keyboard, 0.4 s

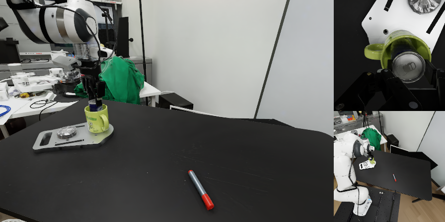R -276 266 625, 0 100 -3, -75 2 67, 52. Camera 408, 1 43 90, 100 -3 0

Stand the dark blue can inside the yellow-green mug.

> f5 s1 x40
